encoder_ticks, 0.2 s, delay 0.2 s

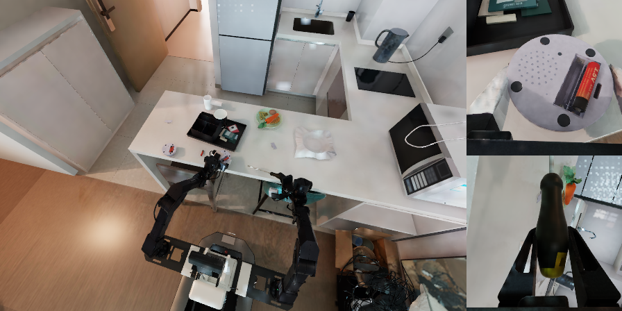R joints 6 114 -83 -1 23 -106, 499 -208 135, 76 49 -43, 32 30 90, 28. L joints -20 136 -86 -24 7 0, 572 138 53, 91 -20 -36, -24 -97 -8, 89. Camera 26 -81 1023, 51 14 -85, 28 -96 0
2118,3350,1103,2034,2313,843,28,1819,3590,1066,1773,2129,2051,89

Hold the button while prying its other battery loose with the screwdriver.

2119,3353,1105,2028,2314,839,0,1822,3587,1103,1739,2218,1962,48
